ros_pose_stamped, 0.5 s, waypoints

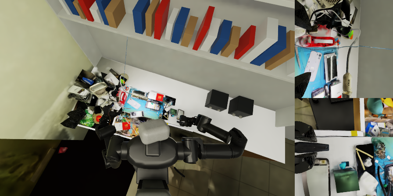R 245 -312 54, 11 33 -94, 96 -28 1, 23. L 376 325 236, 77 -26 -59, -31 -95 2, 92. Camera 53 19 1369, 33 1 -94, 1 -100 -1
right_pose: {position: {x: 0.2446, y: -0.3122, z: 0.0540}, orientation: {x: -0.789, y: -0.590, z: -0.143, w: 0.100}}
right_gripper: {position: 0.0231}
left_pose: {position: {x: 0.3764, y: 0.3247, z: 0.2363}, orientation: {x: 0.881, y: -0.133, z: 0.448, w: 0.079}}
left_gripper: {position: 0.0924}

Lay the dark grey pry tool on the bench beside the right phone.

right_pose: {position: {x: 0.2308, y: -0.3226, z: 0.0108}, orientation: {x: -0.789, y: -0.590, z: -0.136, w: 0.105}}
right_gripper: {position: 0.0117}
